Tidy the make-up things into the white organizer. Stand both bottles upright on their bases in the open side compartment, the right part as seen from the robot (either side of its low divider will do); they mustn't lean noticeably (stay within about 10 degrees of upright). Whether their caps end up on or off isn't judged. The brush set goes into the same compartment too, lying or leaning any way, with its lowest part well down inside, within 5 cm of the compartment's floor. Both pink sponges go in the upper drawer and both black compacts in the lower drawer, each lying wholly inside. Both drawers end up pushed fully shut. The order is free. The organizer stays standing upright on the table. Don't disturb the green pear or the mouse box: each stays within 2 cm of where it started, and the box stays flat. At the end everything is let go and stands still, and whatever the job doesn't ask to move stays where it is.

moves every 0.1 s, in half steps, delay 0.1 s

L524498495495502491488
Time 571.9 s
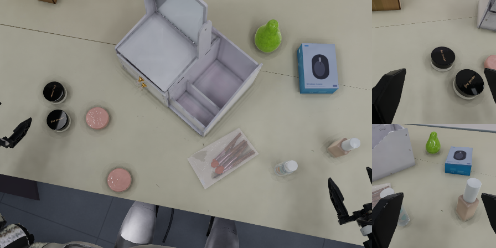C577 R584681268474529592597507525080e565674193 L408692304543542580589493456080e420670233

L547496491493502483488
L595490483488506464493
L629482478484508453500
L654478472479510442500
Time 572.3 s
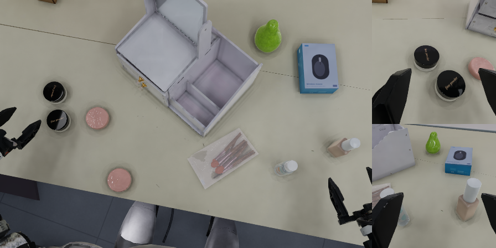C577 R584681268474529592597507525080e565674193 L417693301549541577587479456069e421673229

L662476470478512440500
L665482465477512440500
L666482463475512443500
L666484463478516454500
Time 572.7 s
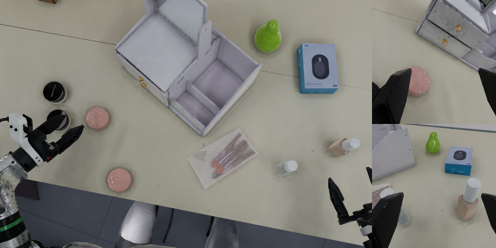C577 R584681268474529592597507525080e565674193 L445690297565530570571445457069e427681226

L667494458478520467500
L665506459485524492500
L667514458490528509500e548530515
L661526460495532533500e524510524
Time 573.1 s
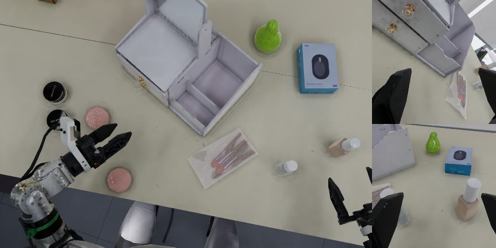C577 R584681268474529592597507525080e565674193 L472690292575526561558430459069e440692230

L660526464500536544500
L647528468504534551500
L630532467505534555500
L617536464506532557500e534482590
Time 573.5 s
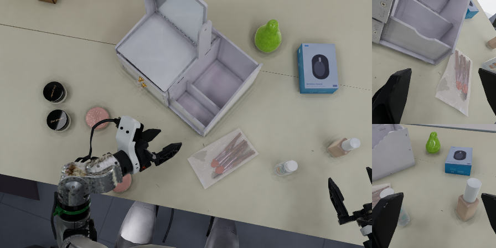C577 R584681268474529592597507525080e565674193 L496695289573547549568449448069e445693239

L608538469504530557500e546474593
L603544466501528556500
L602544464500528556500
L589542470503526553500
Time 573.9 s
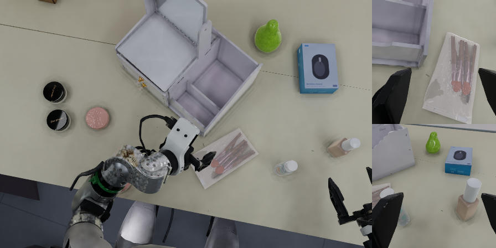C577 R584681268474529592597507525080e565674193 L514699286561568542572476434069e455688255

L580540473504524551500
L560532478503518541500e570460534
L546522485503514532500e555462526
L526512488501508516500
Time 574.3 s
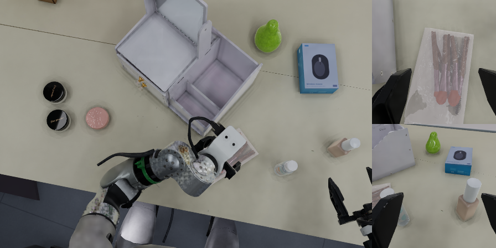C577 R584681268474529592597507525080e565674193 L527705283545581537567497426069e469683263

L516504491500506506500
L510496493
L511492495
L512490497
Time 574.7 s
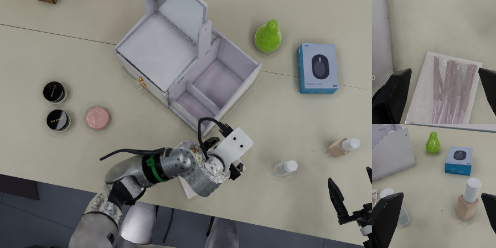C577 R584681268474529592597507525080e565674193 L528707282540584536566501425069e472681264

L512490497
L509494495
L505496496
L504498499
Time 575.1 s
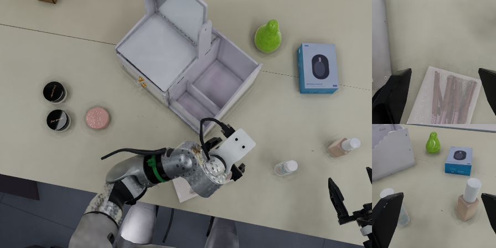C577 R584681268474529592597507525080e565674193 L529706282541584536565501424069e472680265

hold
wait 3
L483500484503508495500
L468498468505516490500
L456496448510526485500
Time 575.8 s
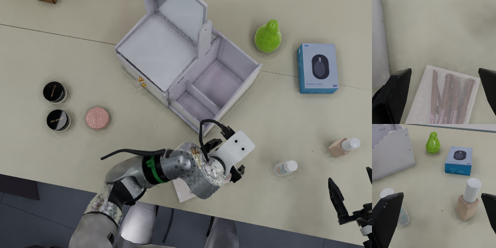C577 R584681268474529592597507525080e565674193 L527707280543583536563501422069e470681264

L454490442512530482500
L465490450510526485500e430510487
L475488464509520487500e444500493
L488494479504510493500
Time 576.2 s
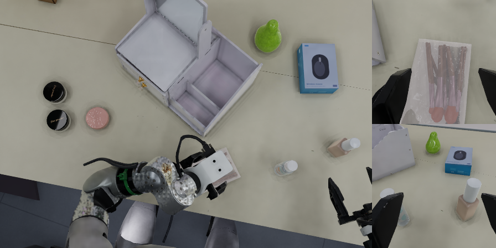C577 R584681268474529592597507525080e565674193 L519706272554577533550501414069e459685260

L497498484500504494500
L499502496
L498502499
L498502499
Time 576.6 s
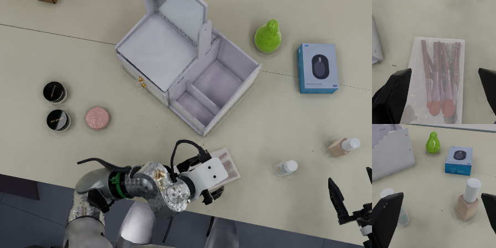C577 R584681268474529592597507525080e565674193 L519705270558575532547501412069e456685260

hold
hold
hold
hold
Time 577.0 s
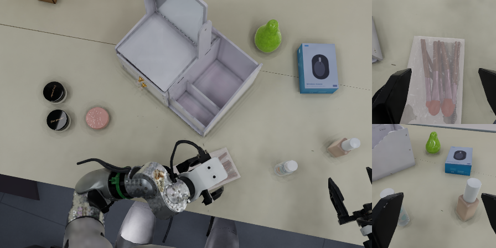C577 R584681268474529592597507525080e565674193 L519706270558575532548501412069e456685260

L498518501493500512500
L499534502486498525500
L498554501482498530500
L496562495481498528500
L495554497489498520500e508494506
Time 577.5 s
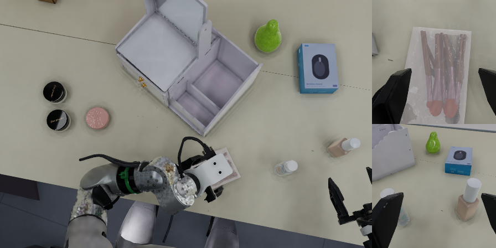C577 R584681268474529592597507525080e565674193 L518711271548583527549500413069e459684262

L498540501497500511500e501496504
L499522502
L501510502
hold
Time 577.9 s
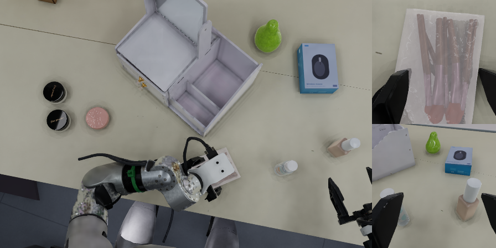C577 R584681268474529592597507525080e565674193 L518717270542587525549501413069e459684262

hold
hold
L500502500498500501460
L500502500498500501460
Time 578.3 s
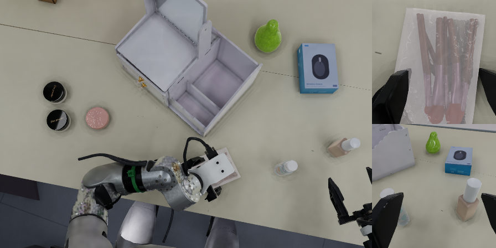C577 R584681268474529592597507525080e565674193 L518718270542587525549501413062e459684262

L500500500500500500460
L500500500500500500460
L500500500500502500460
L500500500500502500460
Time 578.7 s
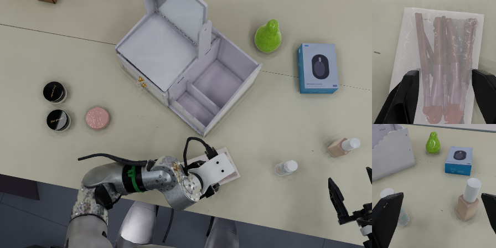C577 R584681268474529592597507525080e565674193 L518718270542587524549500413049e459684262

hold
hold
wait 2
L501476502505500490490
L501452502511500480490
